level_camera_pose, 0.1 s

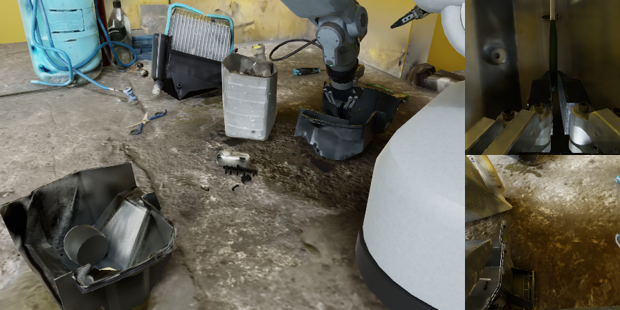R 449 241 1178, -69 61 40, 51 2 86, 101. L 289 440 985, 22 91 36, 81 3 -58, 7. Camera 527, 0 48 87, 100 0 0
R612560545431561540551502586101 L572610496522591536581503442007

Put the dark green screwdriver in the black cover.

L574615498522591536581503442000
